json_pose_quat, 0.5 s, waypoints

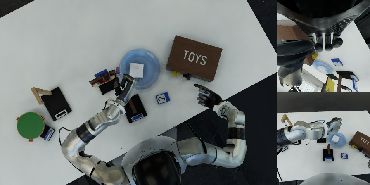R 170 -281 90, 78 61 18, -28 7 96, 81, tips -15 -45 139, -18 -143 131, 5 -76 88, 19 -80 86, 30 -85 75. L 330 -17 219, 87 10 -48, 5 -99 -11, 21, tips -1 79 134, -4 114 134, 7 79 84, 22 81 85, 36 82 77. Camera 183 -22 1339, 6 -3 -100, -40 -92 0
{"right": {"position": [0.170, -0.281, 0.090], "rotation": [0.413, 0.214, 0.604, 0.648], "gripper": 0.081, "thumb": [-0.015, -0.045, 0.139], "index": [-0.018, -0.143, 0.131], "middle": [0.005, -0.076, 0.088], "ring": [0.019, -0.080, 0.086], "little": [0.030, -0.085, 0.075]}, "left": {"position": [0.330, -0.017, 0.219], "rotation": [0.062, -0.861, 0.007, -0.504], "gripper": 0.021, "thumb": [-0.001, 0.079, 0.134], "index": [-0.004, 0.114, 0.134], "middle": [0.007, 0.079, 0.084], "ring": [0.022, 0.081, 0.085], "little": [0.036, 0.082, 0.077]}}

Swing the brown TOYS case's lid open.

{"right": {"position": [0.185, -0.283, 0.077], "rotation": [0.410, 0.233, 0.593, 0.653], "gripper": 0.084, "thumb": [-0.015, -0.046, 0.139], "index": [-0.018, -0.142, 0.132]}, "left": {"position": [0.329, -0.017, 0.219], "rotation": [0.062, -0.862, 0.008, -0.504], "gripper": 0.024, "thumb": [-0.001, 0.080, 0.133], "index": [-0.003, 0.113, 0.133]}}
